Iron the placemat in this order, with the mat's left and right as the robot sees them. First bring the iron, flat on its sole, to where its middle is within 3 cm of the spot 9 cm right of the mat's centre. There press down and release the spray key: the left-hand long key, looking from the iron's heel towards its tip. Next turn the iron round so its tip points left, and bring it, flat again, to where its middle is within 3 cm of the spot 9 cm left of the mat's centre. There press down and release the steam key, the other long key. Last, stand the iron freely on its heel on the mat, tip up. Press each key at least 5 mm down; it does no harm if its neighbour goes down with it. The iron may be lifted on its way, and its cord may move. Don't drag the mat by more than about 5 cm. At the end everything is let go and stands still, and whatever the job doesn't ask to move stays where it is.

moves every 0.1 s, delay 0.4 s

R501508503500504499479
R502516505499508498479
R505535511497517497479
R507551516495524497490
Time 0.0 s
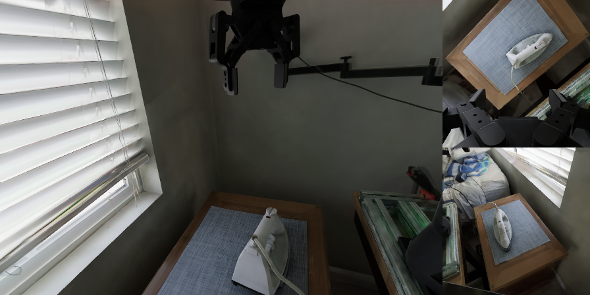C521 R513514336499600500589501546085

R509568521493532497493
R511579524492538497500
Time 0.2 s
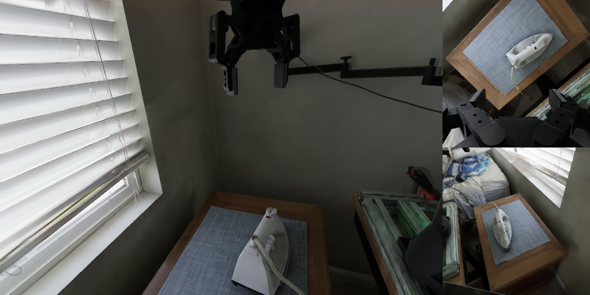C521 R513514336499600500589501545085

R512586526491541498500
R512590527491543499500
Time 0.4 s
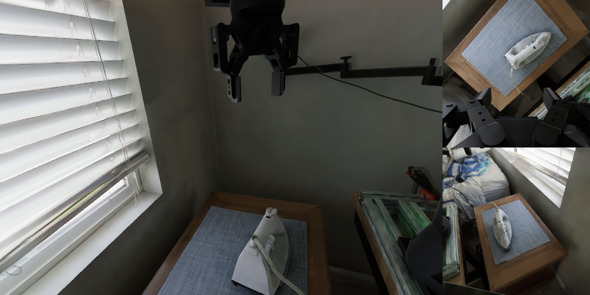C521 R513517338500600499592501540067

R513592527490544500500
R513592527490544500500
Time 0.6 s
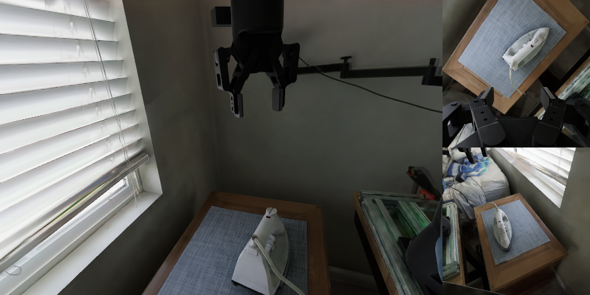C521 R514522339500600498595500532064

R512594525491542501500
R512595523491540502500
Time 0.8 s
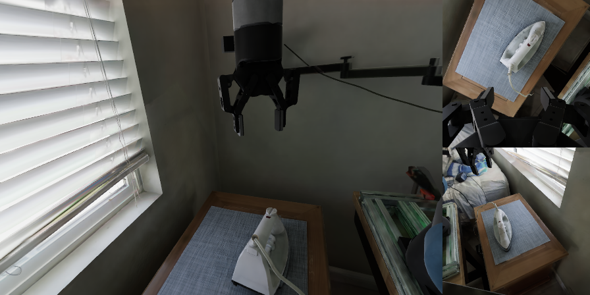C521 R515534343500600494599500512064

R510595518493533502500
R508594513494526502500
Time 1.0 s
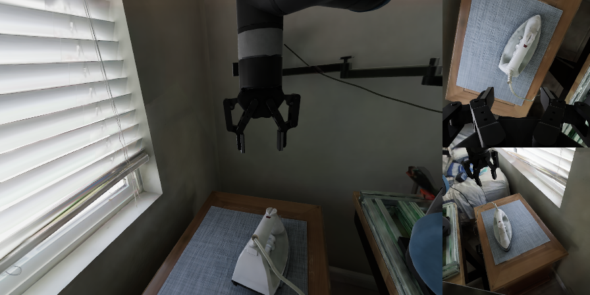C521 R516545347499599490600501494064

R506580507496518501500
R504567503497511500500
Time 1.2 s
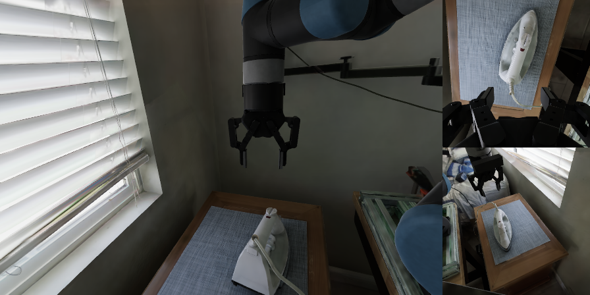C521 R517553350497599487598501480064

R503545500498506500500
R503529498499503500500
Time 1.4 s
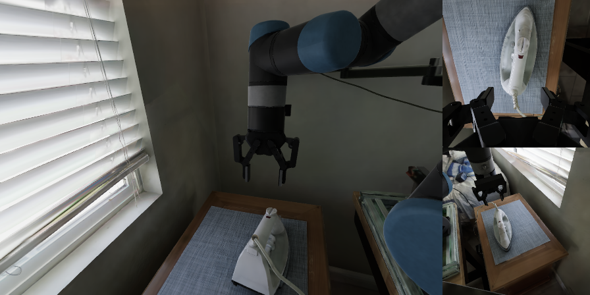C521 R518565353494599485594501465064

R502516497
R502509497
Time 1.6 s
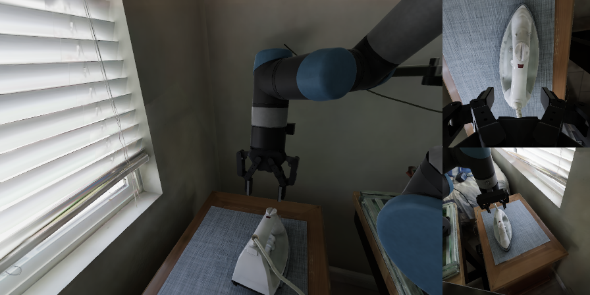C521 R519578355491598484589501454064

R502505497
R501503498
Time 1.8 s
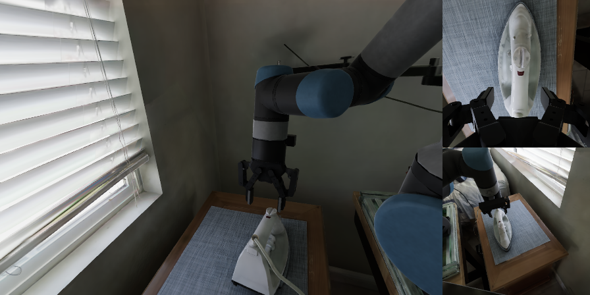C521 R519584355490598483587500451064

R501502498
R501501498
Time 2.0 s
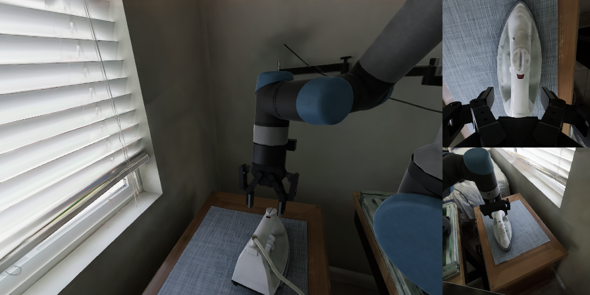C521 R519586355490598483587500451064

hold
hold
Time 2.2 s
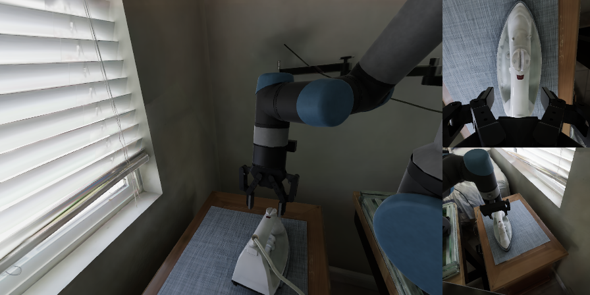C521 R520587355490598483587501451064

hold
hold
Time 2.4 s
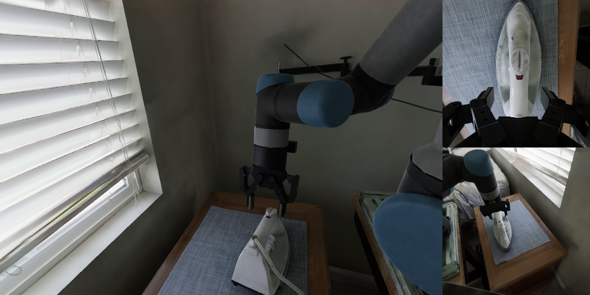C521 R520587355490598483587500451064

hold
R500507499
R501515498500501500500
R501526497500501500495
R502535497500501500495
R501536498500501500491
R501535498500501500491
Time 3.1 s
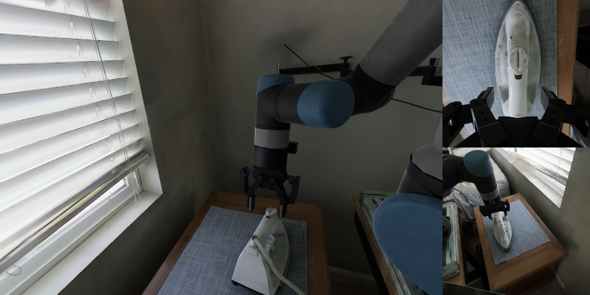C521 R520587355490598483587500451064

R501526499
R500517499
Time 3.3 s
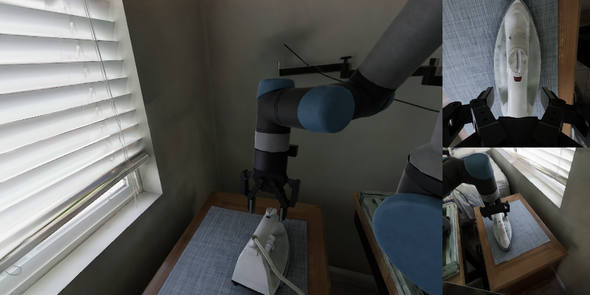C521 R520589354490598483587500450064

R500510500
R500505500
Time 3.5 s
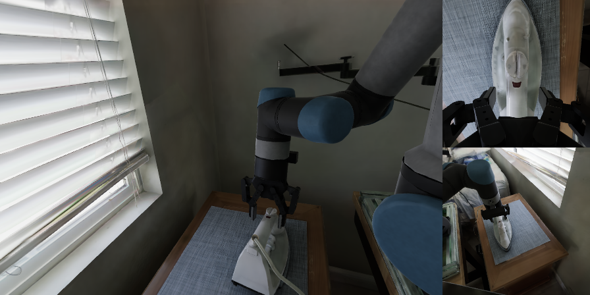C521 R520595354490598483587500450058

R500503500
hold
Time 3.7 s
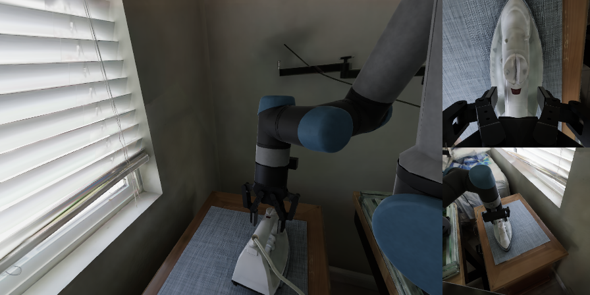C521 R520598354490598483586500450054

hold
hold
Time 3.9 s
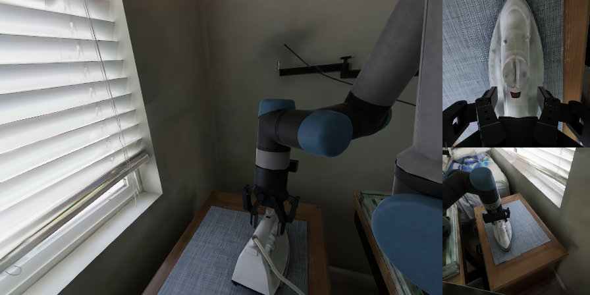C521 R520599354490598483586500449054

R500500500500500500460
R500499500500500500460
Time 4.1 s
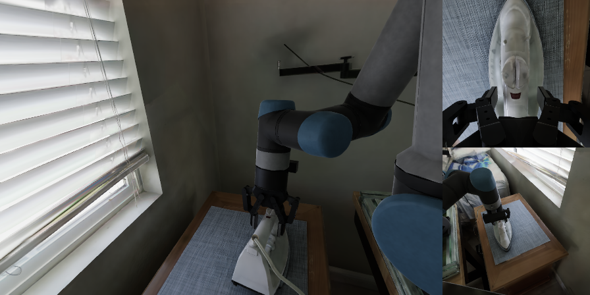C521 R520600354490598483586500449054

R500499500500500500460
hold
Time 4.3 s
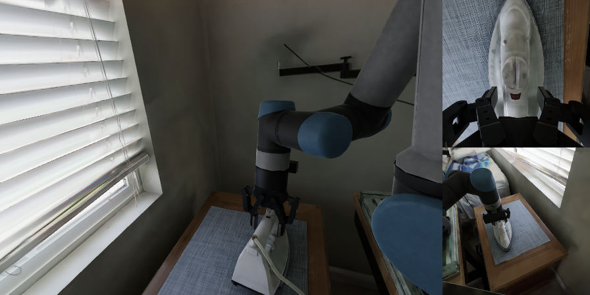C521 R520600354490598483586500449054

R500499500500500500460
R500499500500500500470
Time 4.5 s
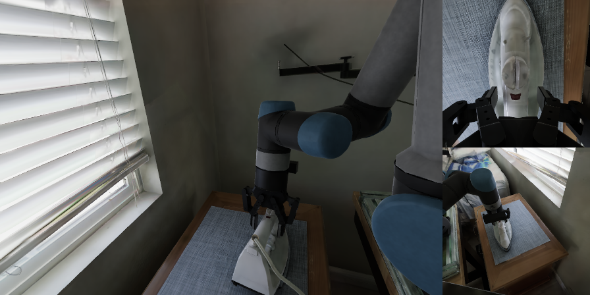C521 R520600354490598483586500449054

R500499500500500500470
R500499500500500500470
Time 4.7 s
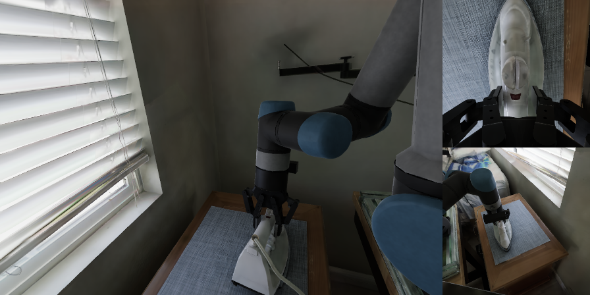C521 R520600354490598483586500449035

hold
hold
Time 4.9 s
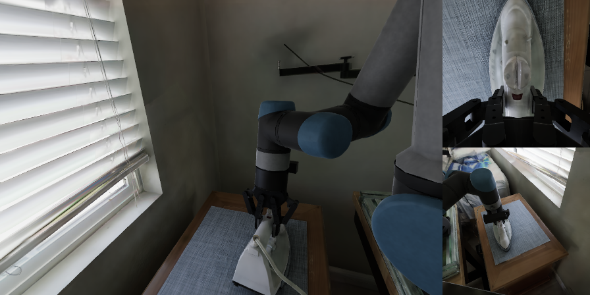C521 R520600354490598483586500449031

hold
hold
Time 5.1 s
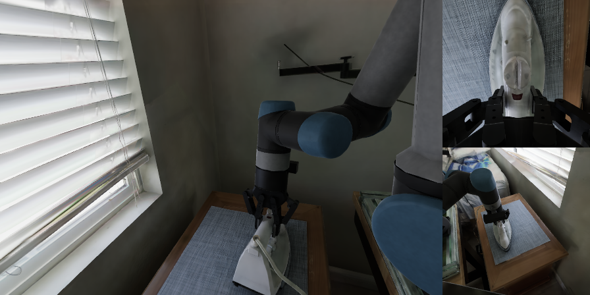C521 R520600353490598483586500449031

R500489501
R500479501
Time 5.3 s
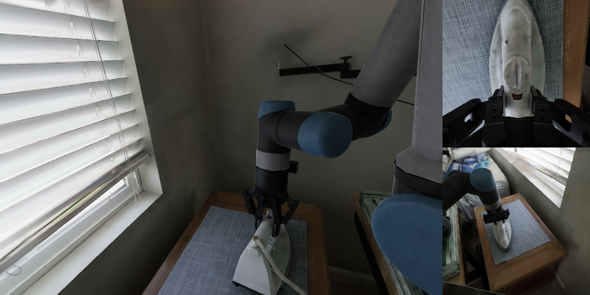C521 R520600353490598483586500449031

R490467512500496500490
R479459524500492500490
R467469538500486500490
R457482549500482500490
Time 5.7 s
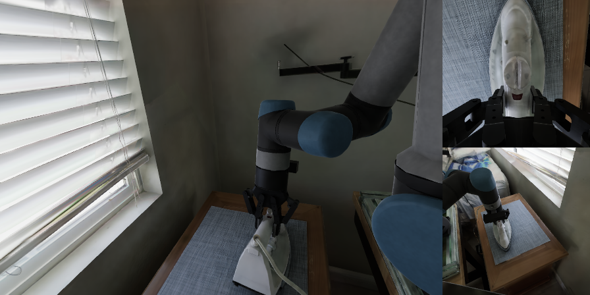C521 R521600353490598483586500449031

R463500542500485500490
R471516532500488500490
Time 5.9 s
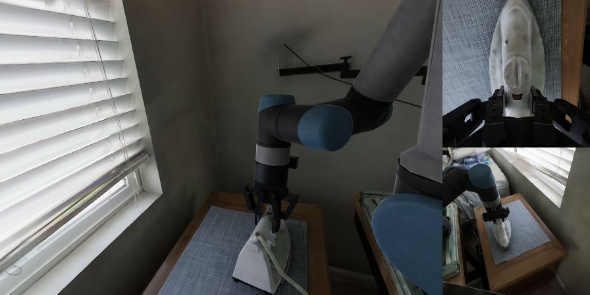C521 R520597354490598482586500449031

R482518519500493500490
R490515510500496500490
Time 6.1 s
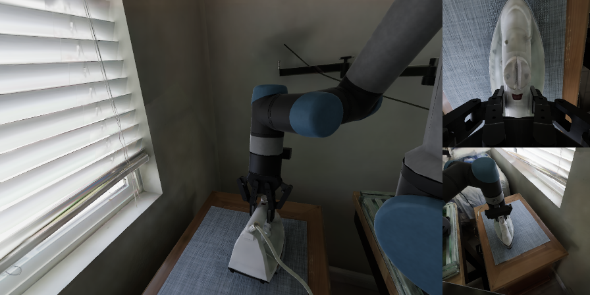C521 R517591358491598482589500454031

R494510505
R497505502
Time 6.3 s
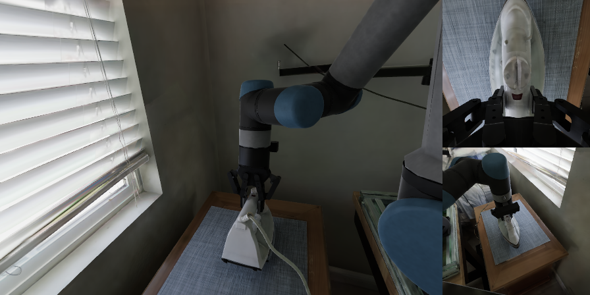C521 R512590364492598481592500460031

R498503501
R498502501
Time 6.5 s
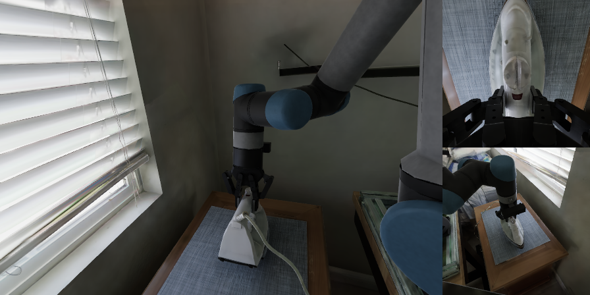C521 R509593367493598481593500463031

R499501501
hold
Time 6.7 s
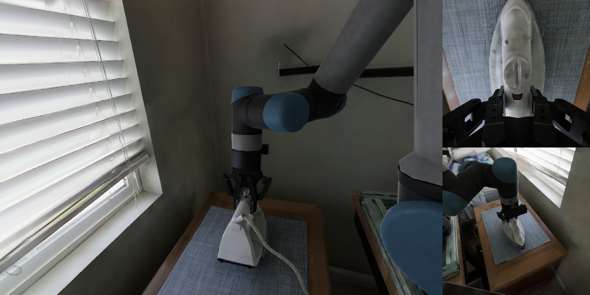C521 R509594367493598481593500464031

hold
hold
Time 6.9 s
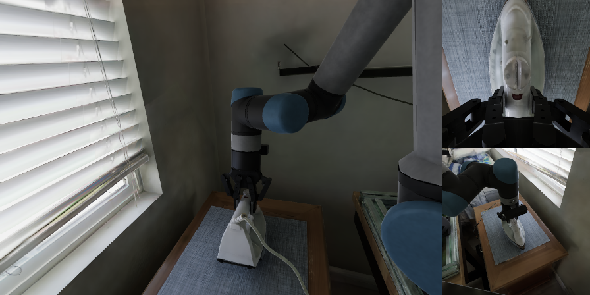C521 R509594368493598481593500464031

hold
R500506500
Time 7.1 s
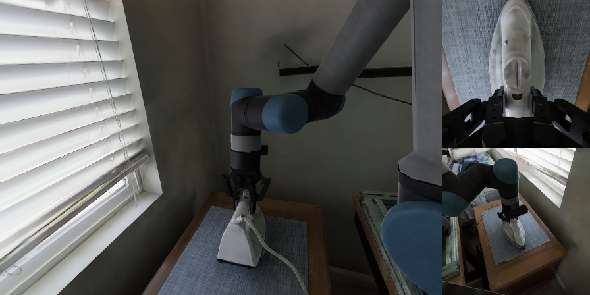C521 R508594368493598481594500465031

R500513500
R500517500
R500519499
R501515498
R501511498
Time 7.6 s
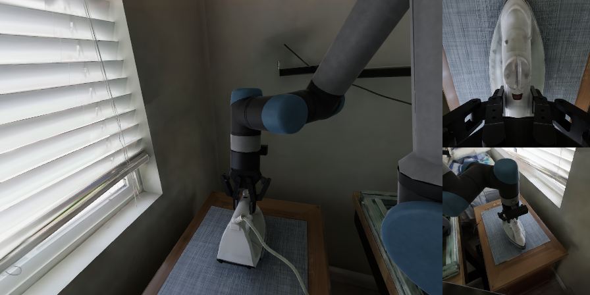C521 R508595368493598481594500465031

R501506498500500500521
R501504498500500500521
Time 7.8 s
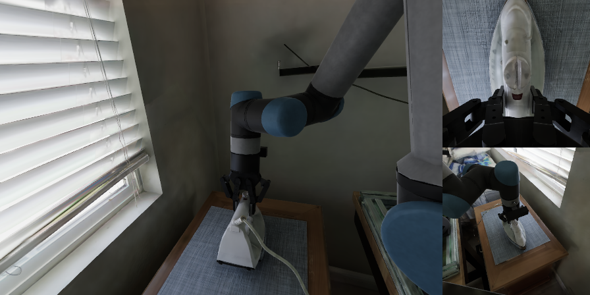C521 R508597368493598481594500465031

R502493500500500500521
R503483501500500500521
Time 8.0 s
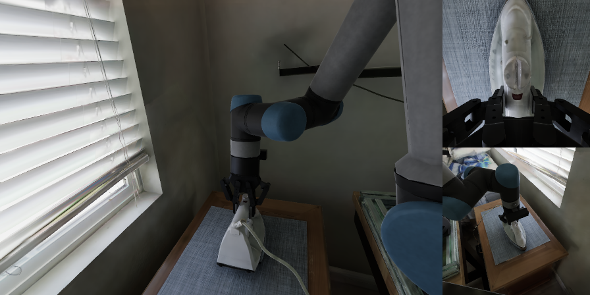C521 R508599368493598481594500465031

R505467507500500499514
R506454513
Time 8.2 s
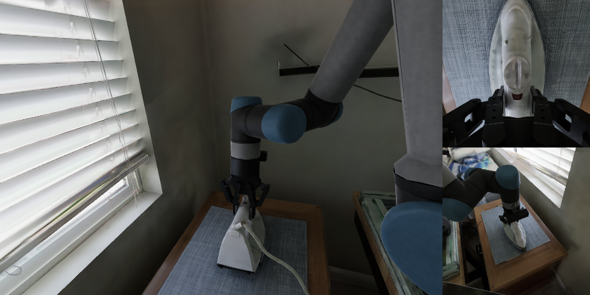C521 R508599368493598482594500465031

R508460524500500499460
R509469533500500500460
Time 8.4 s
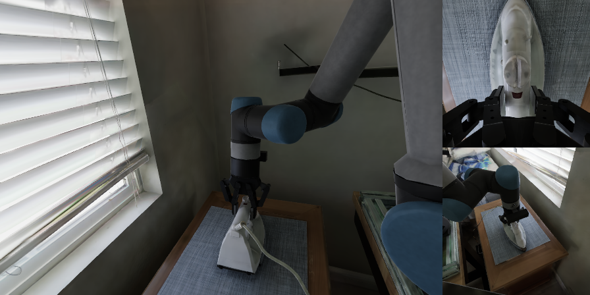C521 R508599368493598482594500465037

R508486530499500500460
R507500524
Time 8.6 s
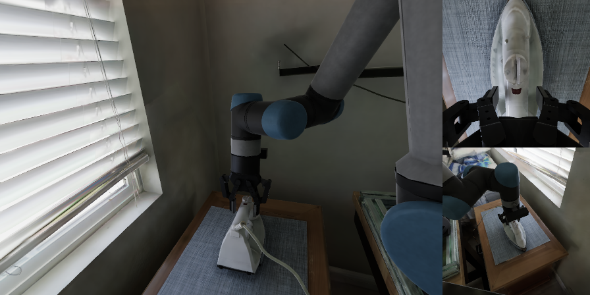C521 R508596369493598482594500465051

R505505516499500500463
R503506509500500500477
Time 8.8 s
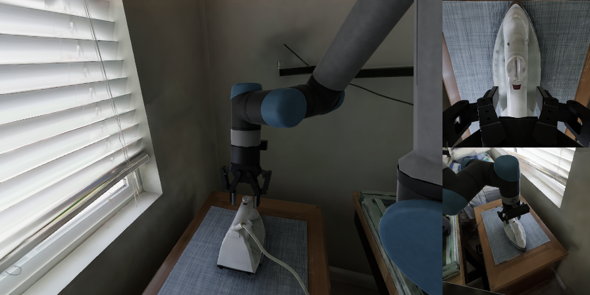C521 R509591371493598482594500465051

R502504504500500500489
R502502502500500500489
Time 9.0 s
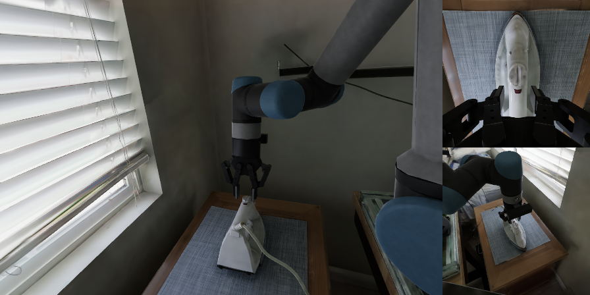C521 R510589374493598482594500465037

R502501501
R502501500
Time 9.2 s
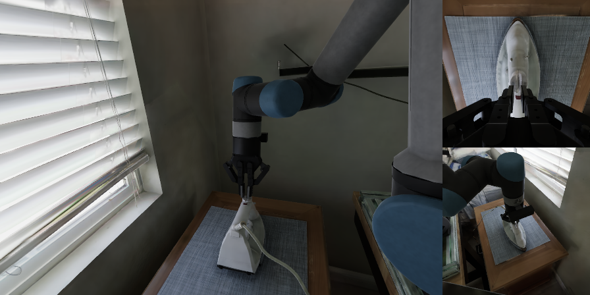C521 R510589377493598481594500466011

hold
hold
